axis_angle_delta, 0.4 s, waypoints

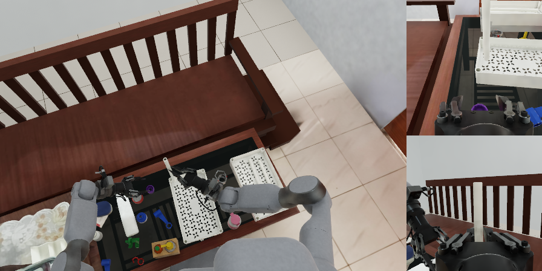R 510 195 245, 52 85 -9, 85 -52 -2, 15. L 481 329 106, 26 -72 -65, -94 -34 0, 61. Camera 65 52 1461, 44 -1 -90, -3 -100 -1

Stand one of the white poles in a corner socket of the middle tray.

right position: 0.7 1.0 -0.7; rotation: 0.63 -0.77 -0.01 3.3; gripper: 0.0
left position: 0.0 0.0 0.0; rotation: 0.97 0.06 0.22 0.1; gripper: 6.0
